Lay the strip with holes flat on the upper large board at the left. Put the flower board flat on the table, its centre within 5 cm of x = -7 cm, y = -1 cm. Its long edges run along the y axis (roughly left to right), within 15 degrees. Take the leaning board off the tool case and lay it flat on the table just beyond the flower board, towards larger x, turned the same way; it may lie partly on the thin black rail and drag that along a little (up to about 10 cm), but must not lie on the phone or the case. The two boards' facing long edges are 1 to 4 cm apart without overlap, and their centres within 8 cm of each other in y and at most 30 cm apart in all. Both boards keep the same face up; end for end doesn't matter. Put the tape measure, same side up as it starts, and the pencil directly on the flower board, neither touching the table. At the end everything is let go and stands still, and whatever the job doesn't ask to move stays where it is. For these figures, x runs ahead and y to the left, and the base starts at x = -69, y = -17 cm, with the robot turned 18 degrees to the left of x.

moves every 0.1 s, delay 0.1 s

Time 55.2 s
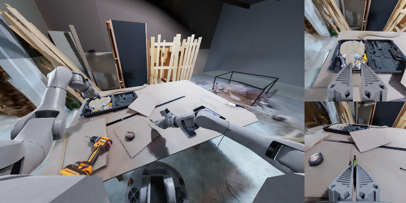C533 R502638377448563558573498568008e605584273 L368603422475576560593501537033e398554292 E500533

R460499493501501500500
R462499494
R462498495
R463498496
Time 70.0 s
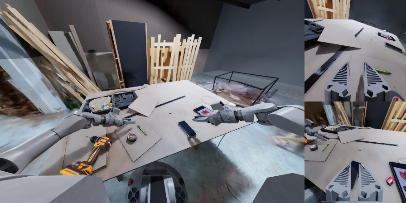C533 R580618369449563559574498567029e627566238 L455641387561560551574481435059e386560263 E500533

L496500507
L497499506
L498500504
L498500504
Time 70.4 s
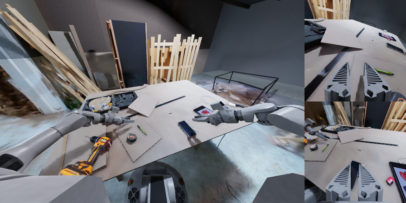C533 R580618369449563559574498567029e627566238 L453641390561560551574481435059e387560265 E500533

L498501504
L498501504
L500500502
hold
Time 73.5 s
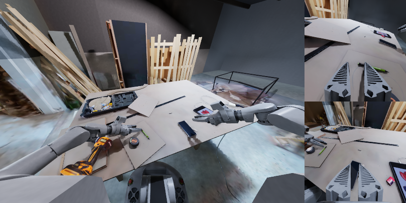C533 R580618369449563559574498567029e627566238 L470646372561559553574483435059e386564251 E500533

L506505488
L506505489
L505506489
L505506490
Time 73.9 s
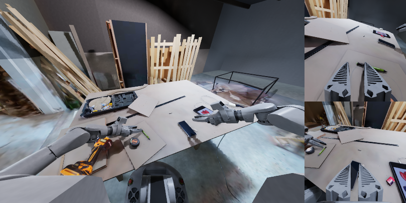C533 R580618369449563559574498567029e627566238 L472646370561559553574483435059e386564250 E500533

L505506489
L505505489
L504505491
L502506493
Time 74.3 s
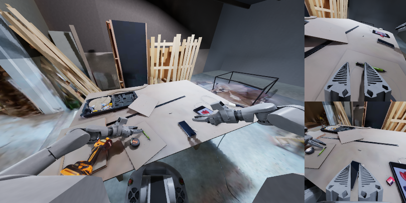C533 R580618369449563559574498567029e627566238 L473646368561559553574482435059e386564249 E500533

L501506494
L501505494
L501506494
L501506494
L501505494
L501505494
L501506494
L501506494
L501505494
L501505494
L501506494
L500496495
L499486496
L488483504499501500500
L477488510500502500500
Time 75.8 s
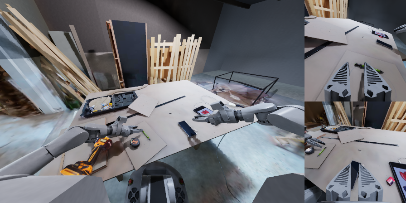C533 R580618369449563559574498567029e627566238 L473643368562560551573481434059e385562249 E500533

L472494513500502500500
L474497514
L478500512500501501500
L483501509
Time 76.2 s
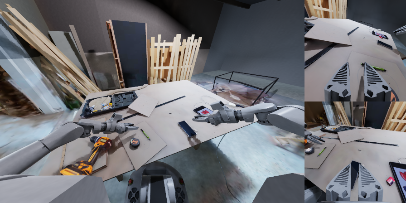C533 R580618369449563559574498567029e627566238 L464641372563560549571480433059e384559252 E500533

L486500508500501501500
L489500506
L490500505501501500500
L492500504
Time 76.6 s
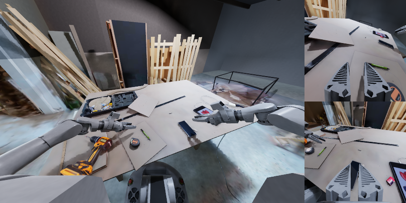C533 R580618369449563559574498567029e627566238 L459641374564560548570481432059e384558254 E500533

L493501503
L494500503
L494501503
L493501503500501500500
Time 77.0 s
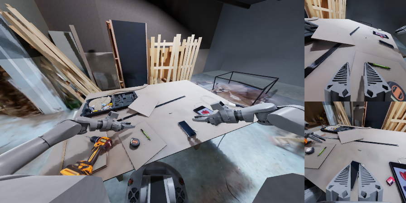C533 R580618369449563559574498567029e627566238 L457641375564560548570481431059e384557255 E500533

L494500502
L496499502
hold
hold
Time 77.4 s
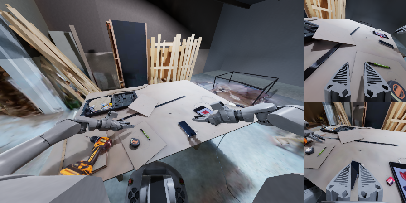C533 R580618369449563559574498567029e627566238 L455641376565559548569481431059e384558255 E500533

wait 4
L500509499
L501518498
L504517496
L505510496
L505508495
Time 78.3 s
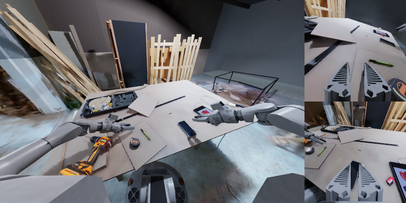C533 R580618369449563559574498567029e627566238 L456646375564559548569481430059e385559255 E500533

L505508492
L507505491
L507503491
L507502492
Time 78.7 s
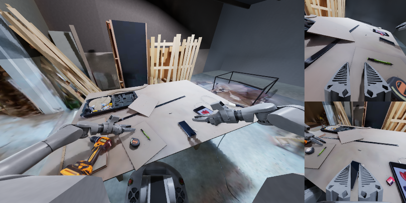C533 R580618369449563559574498567029e627566238 L457648373564560548569481430059e385560254 E500533

L507502491
L508502490
L507502490
L508502489
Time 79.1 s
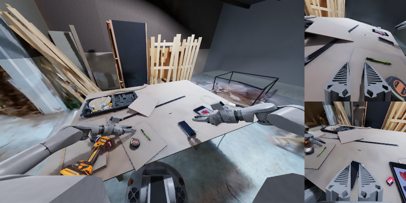C533 R580618369449563559574498567029e627566238 L459648371564559548569482430059e385560252 E500533

L508502489
L508502489
L508502489
L508502489
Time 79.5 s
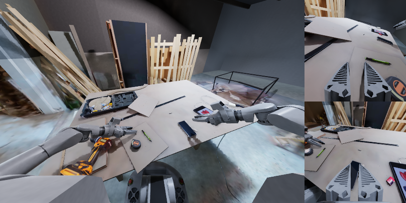C533 R580618369449563559574498567029e627566238 L462648368564559549569482430059e384560250 E500533

L507502489
L507502489
L508502489
L506502492
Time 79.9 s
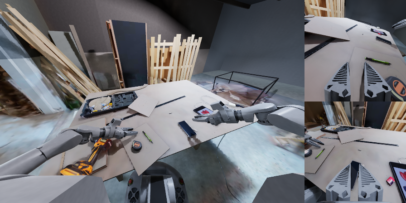C533 R580618369449563559574498567029e627566238 L464648365564559549569482430059e384559249 E500533

L505502492
L505502492
L505502492
L505502492
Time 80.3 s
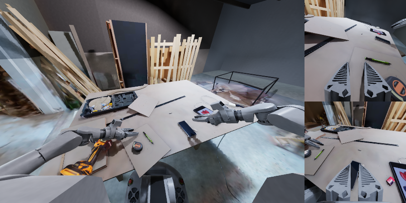C533 R580618369449563559574498567029e627566238 L465648363564559549569482430059e384559247 E500533

L505501492
L506501492
L504501494
L503501495
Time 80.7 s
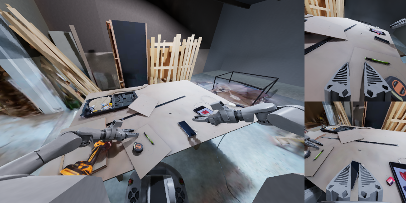C533 R580618369449563559574498567029e627566238 L466648362564559548569482430059e384559246 E500533

L502501497
L502501497
L501501497
L501501497
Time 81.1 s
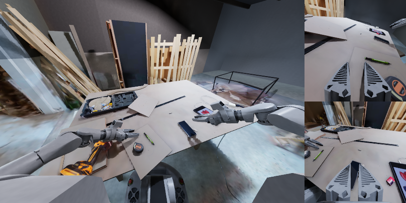C533 R580618369449563559574498567029e627566238 L467648361564559548569482430059e384559246 E500533

L501501498
L501501499
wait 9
R492503491497502503500 L498493502
R483505483494504506500 L496484505
R476509475492506508500 L496477505
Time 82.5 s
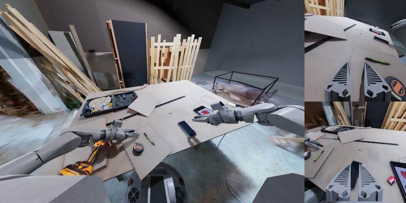C533 R578618367448563558575501566029e627567237 L466646361564560548570480431059e383558246 E500533

R475510473492507509500 L499476501
R475510473492506508500 L500480499
R476509473491506508505 L499476498
R475508473491506509505 L497471497
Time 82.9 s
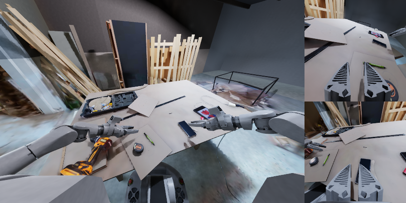C533 R569621358446563556580517558030e623572231 L466636362565559548569480431059e382553245 E500533

R475509474492506509500 L497472495
R475509474492506509500 L492476495e498494489
R475508473491506509500 L487477498e499496489
R476508474492506508500 L486478499
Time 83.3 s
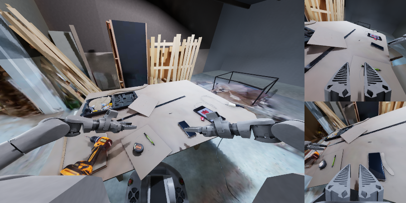C533 R559624348443562553581533548033e618577226 L464625361564559548569481431059e380548242 E500533

R476508474492506508500 L489483499
R474508472491506509500 L492487498
R475508473491506509500e490502479 L493489499
R474509473492506509506e492497475 L496493500
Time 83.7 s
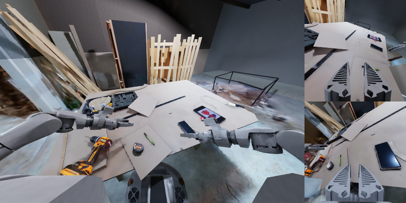C533 R549627338440562551580547537033e611583220 L459618361564560548569481431059e380546239 E500533

R475510473492507509506 L498498500
R475509473491506509500 L499498501
R475508474491506509500e487498476 L499498502
R474508473491506509500e487495474 L499498502e501506500
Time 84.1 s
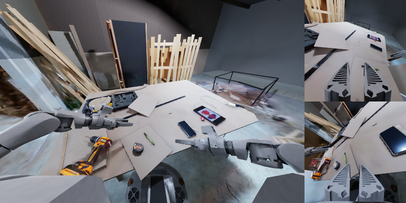C533 R540630328437560550576560524038e606583211 L459617360565560548569480431059e380546238 E500533

R475508473492507508500 L499498502e501506499
R475508474492507508500 L500497503
R474507473491507509500 L500499501
R476507474492506509500
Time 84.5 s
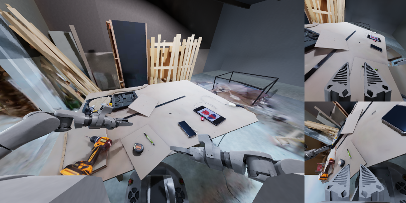C533 R530633318435558548571570510038e599581201 L458617360565560548569480431059e380547238 E500533

R476507474492507509506
R475508474491507509506
R477508475491507508500
R477507476492507509500
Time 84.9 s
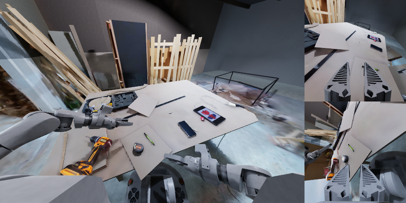C533 R520636308432556547562579496043e590579191 L458617361564559548569481431059e380547238 E500533

R476508475492507509500
R478509475492507508500
R481514480492506507500
R484517485494505506500
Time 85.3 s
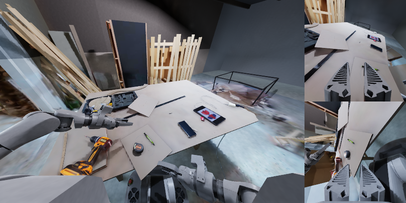C533 R510639298429553548551584482043e581575183 L458617361564559548569481431059e380547238 E500533

R488516489496504504500
R490513491496503503500
R494509495497502502500
R497510499
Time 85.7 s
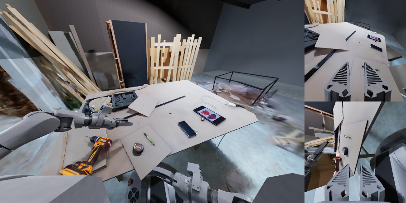C533 R505644294428551548545586475043e577573180 L458617361564560548569481431059e380547238 E500533

R498511501
R499510503
R499507504
R499506504
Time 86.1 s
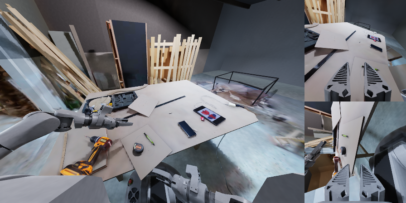C533 R504648293428551547544586474043e576574180 L458617361564560548569481431059e380547238 E500533

R499506503
R499506503
R499506503
R500504503
